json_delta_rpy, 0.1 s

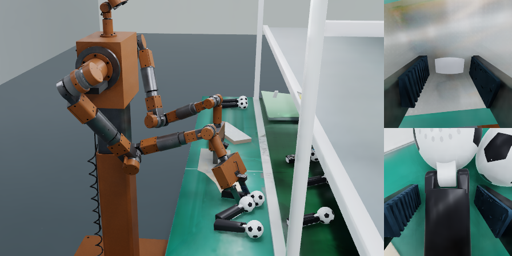R 554 -203 23, 47 -20 -86, -40 -92 0, 62. L 433 168 15, 1 0 -100, -14 -99 0, 47. Camera 522 -1775 875, -10 93 -34, 99 11 0

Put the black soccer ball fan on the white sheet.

{"right": {"position": {"x": 1.0, "y": 1.9, "z": 0.4}, "rotation": {"roll": 0.1, "pitch": 0.2, "yaw": 0.0}, "grip": 0.69}}
